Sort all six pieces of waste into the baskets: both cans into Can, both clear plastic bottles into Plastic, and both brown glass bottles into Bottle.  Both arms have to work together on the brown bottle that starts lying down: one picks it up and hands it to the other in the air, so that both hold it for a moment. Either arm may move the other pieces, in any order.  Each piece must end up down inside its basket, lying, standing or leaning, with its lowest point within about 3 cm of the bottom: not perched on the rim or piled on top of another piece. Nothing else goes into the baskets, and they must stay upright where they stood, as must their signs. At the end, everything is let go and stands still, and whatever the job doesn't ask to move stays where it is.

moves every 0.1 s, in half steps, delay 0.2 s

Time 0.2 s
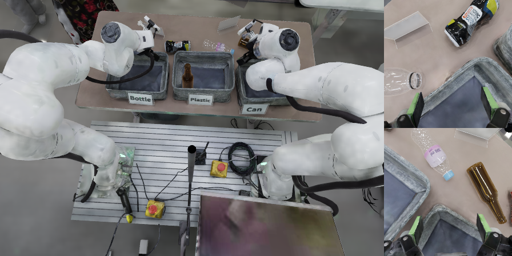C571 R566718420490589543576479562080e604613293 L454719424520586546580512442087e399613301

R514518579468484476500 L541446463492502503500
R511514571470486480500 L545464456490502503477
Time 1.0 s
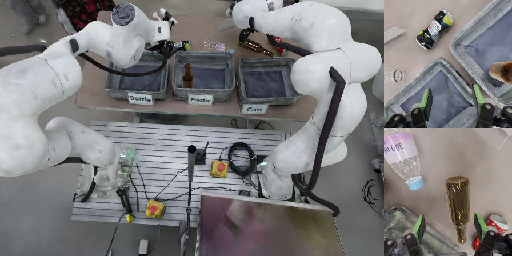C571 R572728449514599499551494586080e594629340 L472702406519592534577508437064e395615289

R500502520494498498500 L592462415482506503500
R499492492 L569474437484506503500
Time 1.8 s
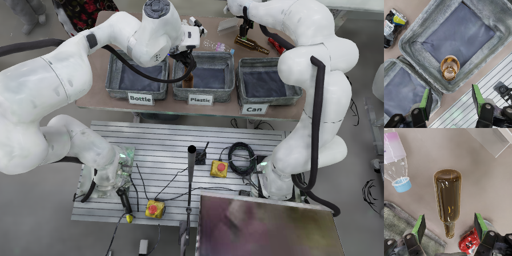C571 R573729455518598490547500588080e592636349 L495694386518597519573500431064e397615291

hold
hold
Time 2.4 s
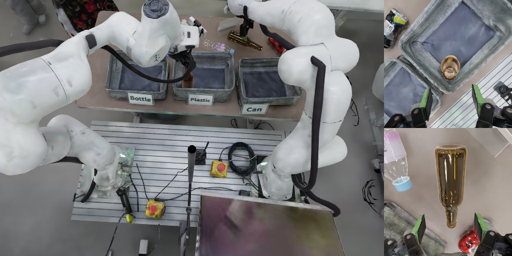C571 R573729455518598490547500588080e592636349 L495694385518597519573500431064e397615291

R447538538 L518570521
R443564542 L516570521
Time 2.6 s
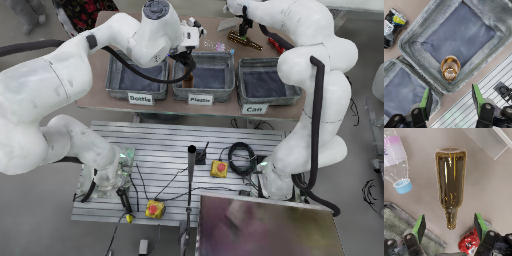C571 R569730457518598491547500588080e590639351 L496698386518597519573500431064e399614293

R468572529 L511548513
R493560513 L507530510
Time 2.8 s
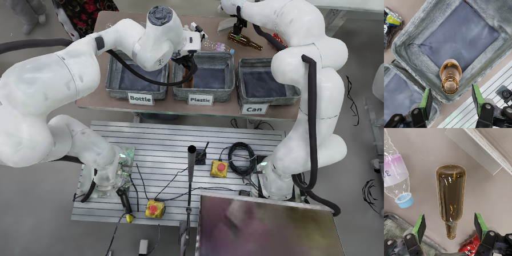C571 R562739462518598490547501588080e587647357 L498707388518597518572499431064e402614297

R512532499 L502512506500500502460
R508524497 L502510506500500502460
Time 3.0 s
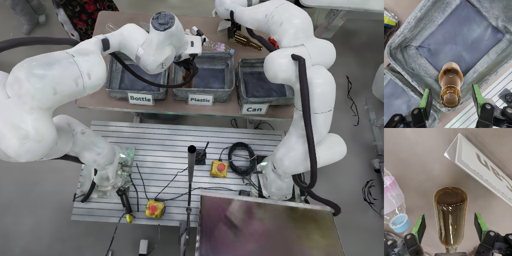C571 R562744462518598490547501588080e586649358 L498709389518597518572499431064e403614298

R502514498500500498460 L502506504500500500460
R502508500500500498460 L502502504500498500460
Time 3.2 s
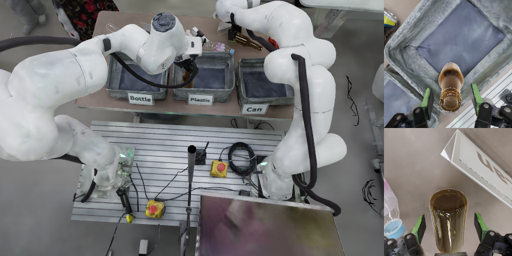C571 R562746462518598490547501588080e586650359 L498710389518597518572500431051e403613299

R502502502502500498460 L500500502500498500460
R504500500502500500460 L500500502500500502467
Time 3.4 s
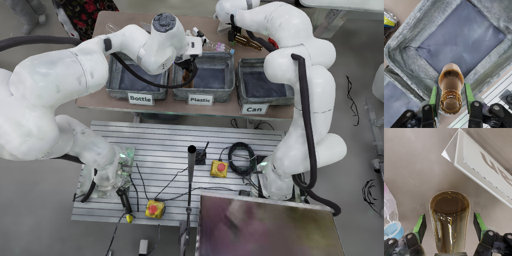C571 R562747462518598490547501588069e586650359 L498711389518597518573499431033e403613299

R502500500502500500460 L500500500500500502470
R502500500500500500460 L500500502500500502470
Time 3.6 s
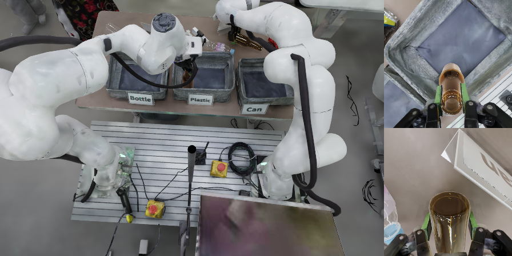C571 R562747462518598490547500588054e586650359 L498711389518597518573499431030e403613299

R502480500500500500460 L500476502500500500470
R502460500500500500460 L500452502
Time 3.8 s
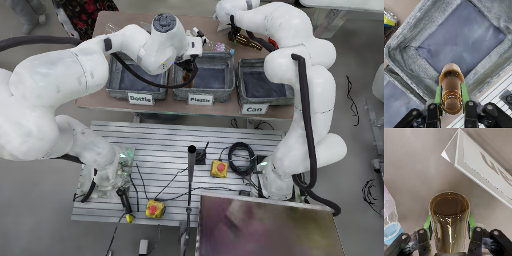C571 R563747462518598490547500588054e586649359 L498710389518597518573500431030e403613299

R502420500 L500406500
R502394498 L498378496
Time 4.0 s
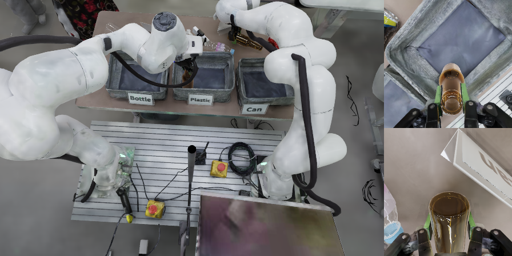C571 R563744462518598491547500588054e587648358 L499706390518597519573500431030e403614298

R500402498 L498384496
R500424498 L498408498
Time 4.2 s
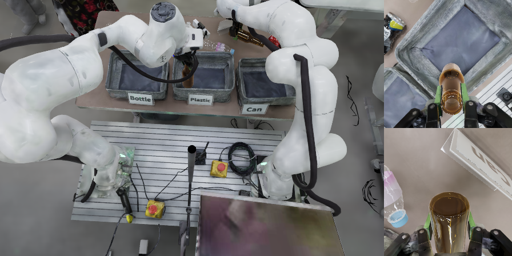C571 R563733462518598491547500588054e587646356 L499694390518596519573500431030e401614296

R500470500 L500460500
R500492500 L502488500
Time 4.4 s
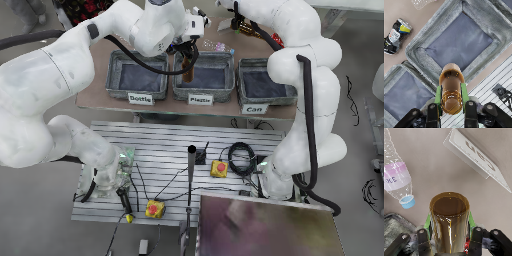C571 R563724462518598490547500588054e587645355 L498684390518597519573500431030e400614294

L502506500
hold
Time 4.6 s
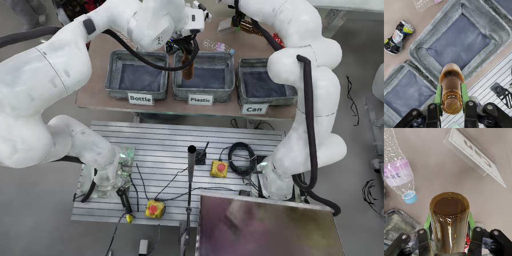C571 R563724462518598490547500588054e587645355 L498683390517597518573500431030e400614295

L502496500
hold
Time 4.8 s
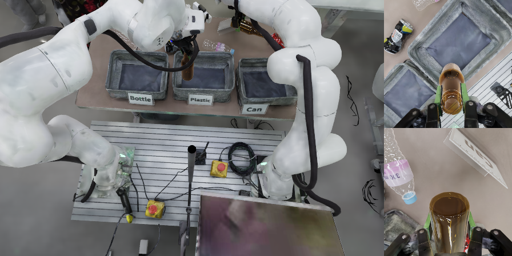C571 R563724462518598490547500588054e587645355 L498683390518597518573500431030e400614295

hold
hold
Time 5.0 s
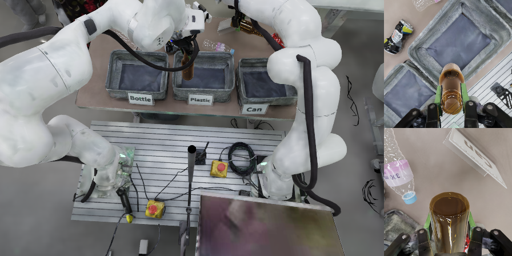C571 R563724462518598490547500588054e587645355 L499682390518597519573500431030e400614295

hold
L470486500
L442474500
L396480502
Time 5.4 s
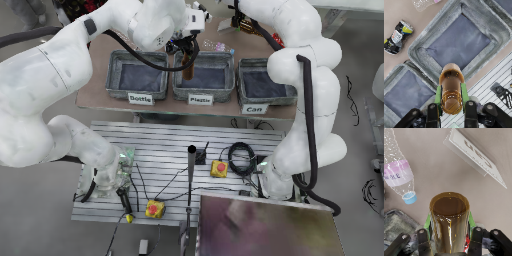C571 R563724462518598490547500588054e587645355 L497682390518597518573500431030e398614293

L372498502
L360514505
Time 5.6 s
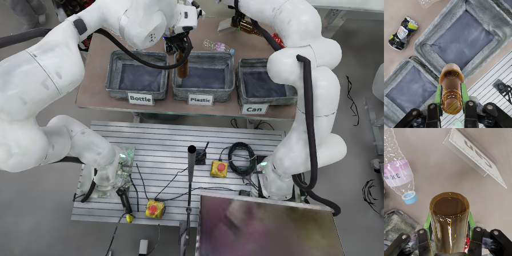C571 R563724462518598490547500588054e587645355 L487678390518597519573500431030e394615289

L366512506
L368512506
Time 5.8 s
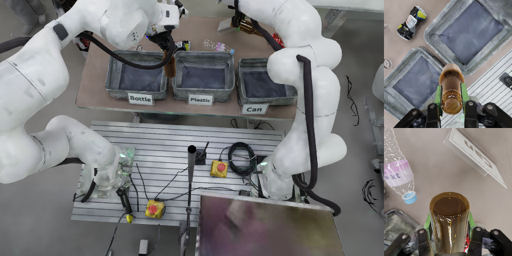C571 R563723462518598490547500588054e587645355 L472679391518597518573500432030e389618282

L366514508
L366526506
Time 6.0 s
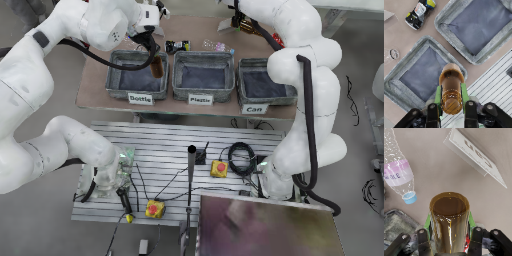C571 R563724462518598490547500588054e587645355 L458681392518597518573499431030e384621276

L370536506
L388566507
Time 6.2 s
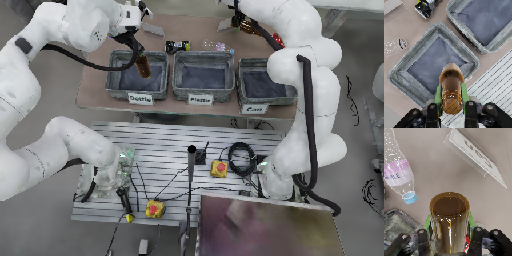C571 R563723462518598490547500588054e587645355 L440684392518597518573499431030e381624270

L404588507
L444604506
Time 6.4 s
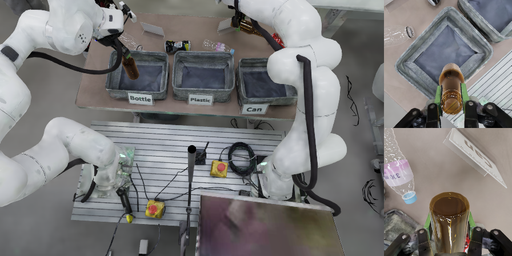C571 R563723462518598490547500588054e587645355 L431688393518597518573499431030e380626268

L470602504
L494570502
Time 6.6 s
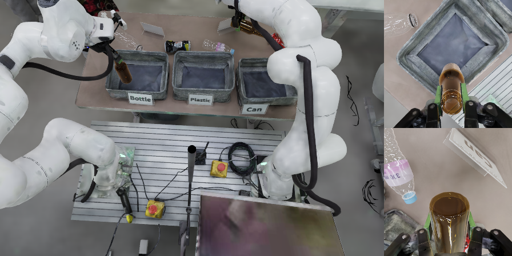C571 R563723462518598490547500588054e587645355 L424700393518597518573499431030e379627267

L496544504
L496514506502500502526
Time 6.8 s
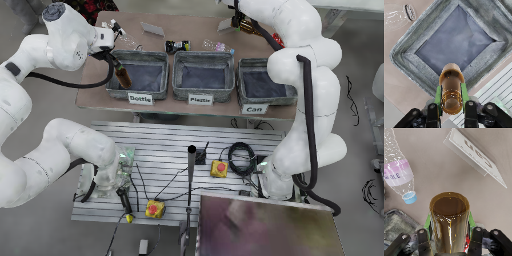C571 R563723462518598490547500588054e587645355 L423709393518597518573499431030e379627267

L496508502500500502526
L496504502500500500526
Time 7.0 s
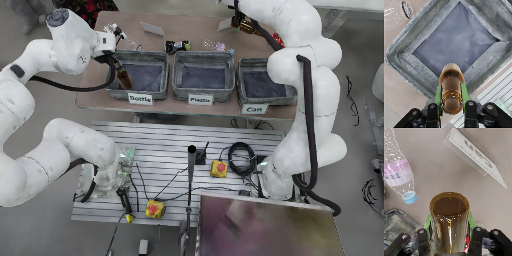C571 R563723462518598490547500588054e587645355 L423710393518597518573499431030e379626267

L498504502500500500518
L498504502500500500510
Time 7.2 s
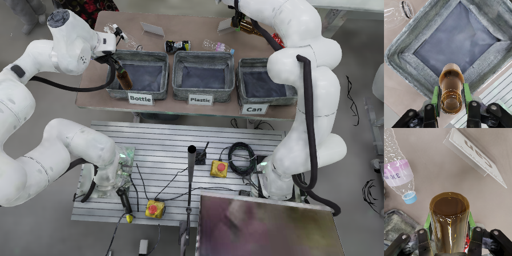C571 R563723462518598490547500588054e587645355 L423710393518597518573500431046e379626268

hold
hold
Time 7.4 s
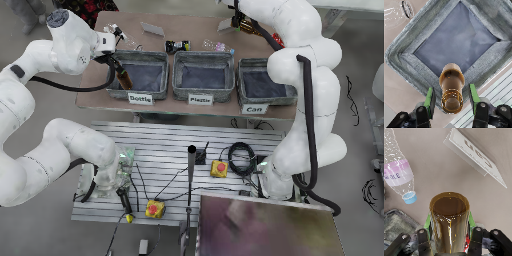C571 R563723462518598490547500588054e587645355 L423710393518597518573499431056e379626268

hold
hold
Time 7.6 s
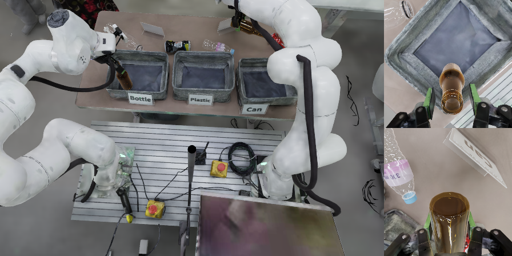C571 R563723462518598490547500588054e587645355 L423711393518597518573499431056e379626268

hold
R475492486499512508490 L519494519500490496524
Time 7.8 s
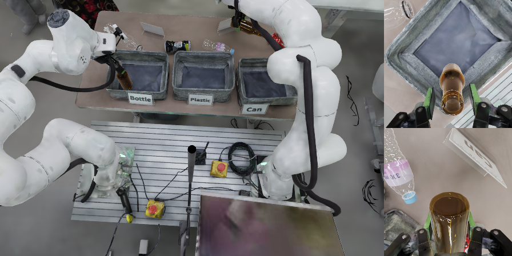C571 R563723462518598490547500588054e587645355 L423711393518597518573499431056e379626268

R452482474495522518490 L539486539499482490524
R420466454490532531490 L569476567499476482521
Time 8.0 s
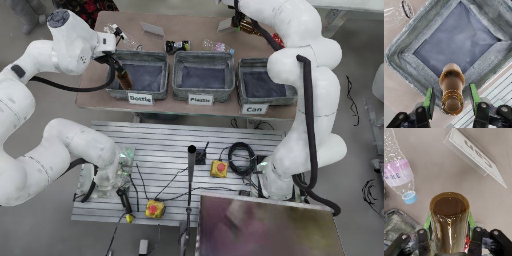C571 R559723460514598489552503585054e587644355 L425710396520596520576498435063e380625270

R406462447487540537490 L586472580498470476512
R397462442483544537490 L594470581496466474500
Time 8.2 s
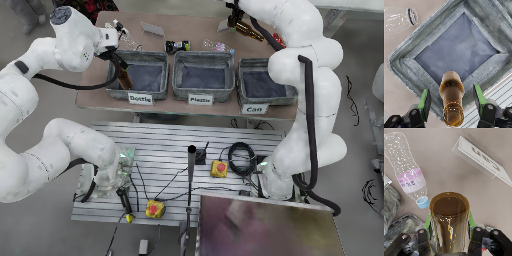C571 R553720457504599485560509580054e588642353 L430708401523595521580493441076e382622276

R397464442481544536490 L596470575494466474500
R397462444477542534490 L603466562494466472500
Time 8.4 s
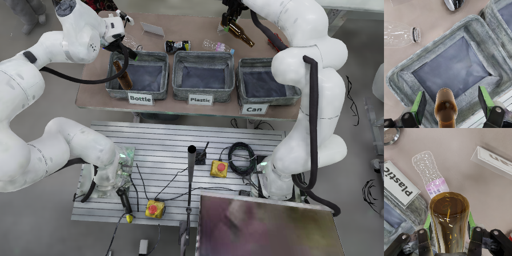C571 R542715450487597480570523568054e589640351 L440705410529593523586485452080e385618284

R400460445475540534490 L608466550492466471500
R400460445471540534490 L617466531492466469500
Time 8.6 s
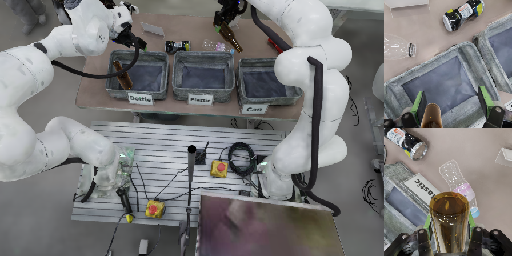C571 R531711444472593475576537554054e590637349 L450702417535590526590475464080e388616291

R400462445468540532490 L618464521490466469500
R418468456472530526490 L620466501490468469500
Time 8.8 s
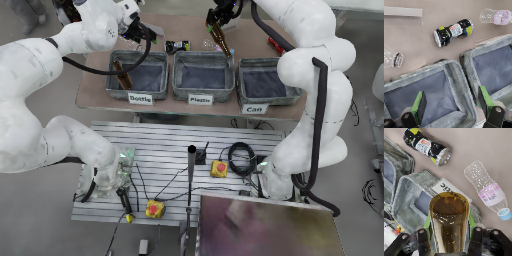C571 R520707438457585470577552537054e591635347 L462698421542586528590463477080e391614296

R435474467479522520490 L620468489488470471500
R469486486489510511490 L619470479488472471500
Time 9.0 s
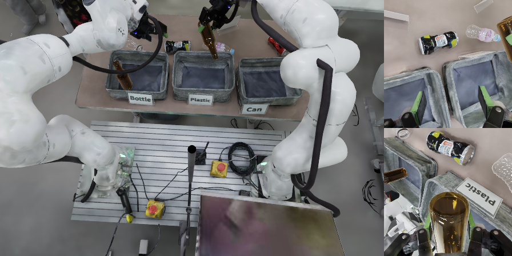C571 R509703432443575467574564519054e591633345 L478694421550581530586450493080e394614300

R494496496 L618468475488474471500
R502498504 L595474481490478477500
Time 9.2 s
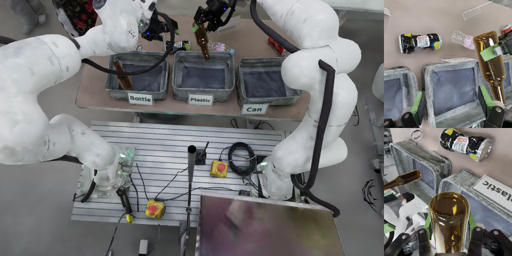C571 R507702431440573466573567515054e591632344 L491691419555577532580441505080e396613301

L573480484491484483500
L536490495495492490500
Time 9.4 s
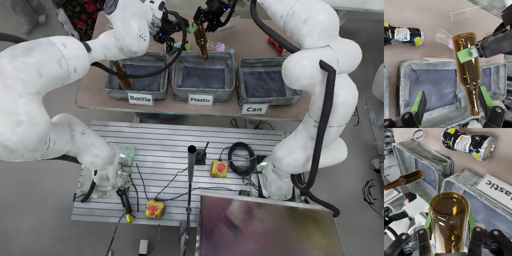C571 R507702431440573466573567515054e592632344 L499689417558574533576436511080e398613302

L512496497
L498498500
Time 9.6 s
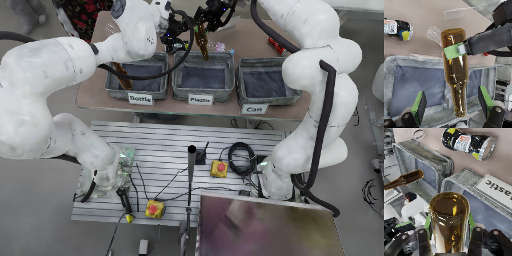C571 R507701431440573466573567515054e592632344 L503688416560573534573433515080e399613303

L500496498
L502496498
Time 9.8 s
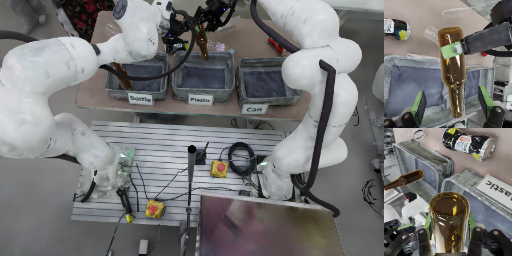C571 R507701431440573466573567515054e592632344 L503688416559573534573433515080e399613303

L502496496
L502498496
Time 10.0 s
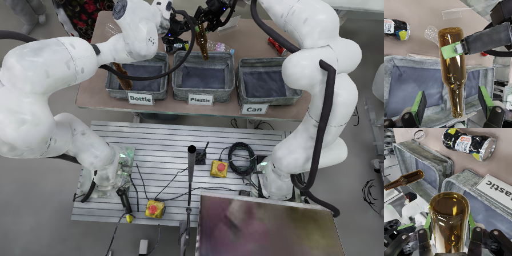C571 R507701431440573466573567515054e592632344 L503688416560573534573433515080e399613303

hold
hold
hold
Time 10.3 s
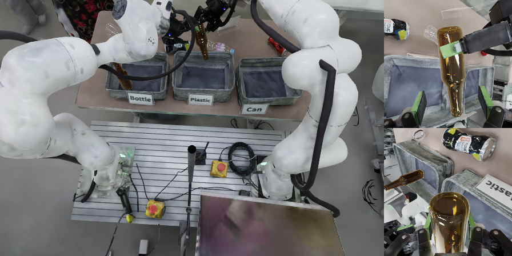C571 R507701431440572466573567515054e592632344 L503688416560573534573433515080e399613303

hold
L519518511
L538534519
L552552530
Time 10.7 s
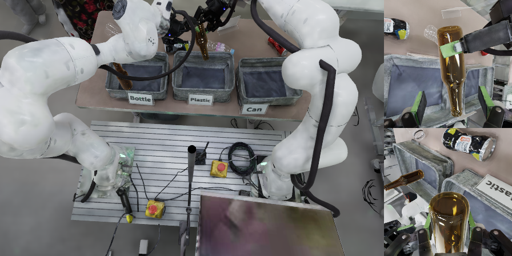C571 R507701431440572466573567515054e592632344 L504688416560573534573433515080e400613305

L553554532
L536538523
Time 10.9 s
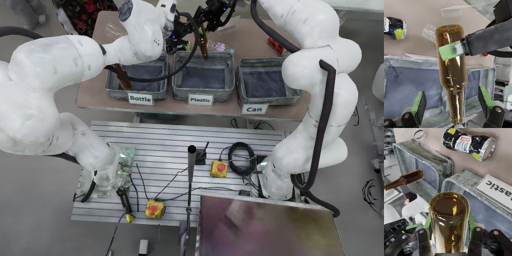C571 R507701431440573466573567515054e592632344 L509694419560573534573433515080e405613310

L523522514
L511506507500500500460
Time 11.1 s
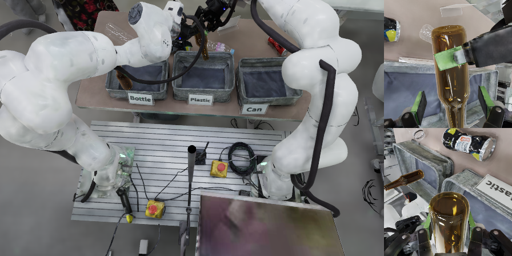C571 R507701431440573466573567515054e592632344 L514700421560573534573433515080e410614315

L506504506500500500460
L504504506500500500460
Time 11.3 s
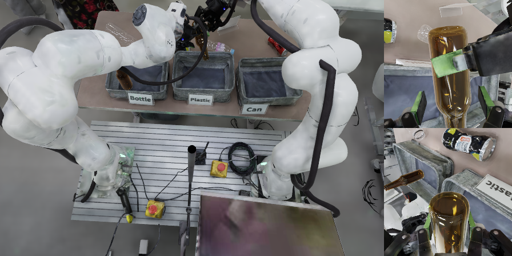C571 R507701431440573466573567515054e592632344 L515700422560573534573433515073e411614316

L502502504500500500460
L500500502500500500460
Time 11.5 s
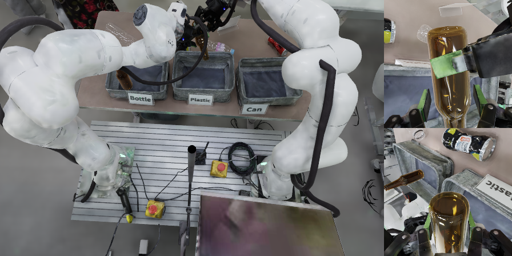C571 R507701431440573466573567515054e592632344 L515700422560573534573433515057e411614316

L500500502500500500460
L500500502500500500460
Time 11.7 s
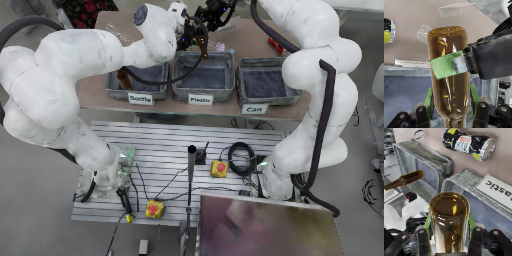C571 R507701431440573466573567515054e592632344 L515700422560573534573433515054e411614316

R502500500500500500527 L500500502500500500460
R502498500500500500527
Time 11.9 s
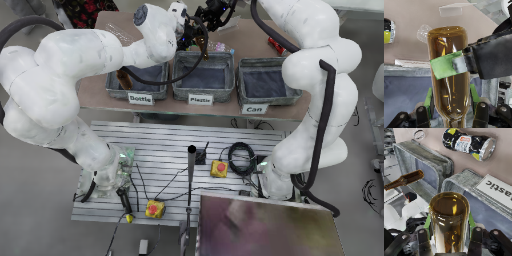C571 R507701431440573466573567515054e592632344 L515700422560573534573433515054e411614316

R504496502500500500527
R506494504500502500520
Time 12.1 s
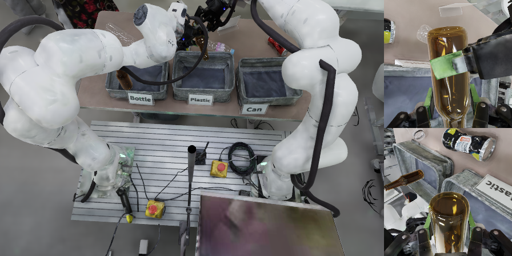C571 R507701431440572466573567515065e592632344 L515701422560573534573433515054e411614316

R525472514500500500511
R542450523
